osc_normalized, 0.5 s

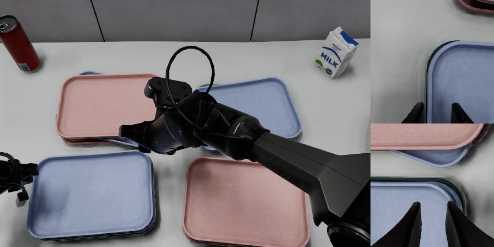R 326 65 113, 27 41 -87, 6 -91 -41, 19. L 264 301 96, 34 -18 -92, 11 -97 23, 18. Camera 16 -11 724, 50 1 -87, -1 -100 -1

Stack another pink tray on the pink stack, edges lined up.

[0.296, -0.024, 0.033, -0.038, -0.081, -0.047, 0.61, 0.410, -0.017, 0.029, -0.006, 0.073, -0.047, 0.62]
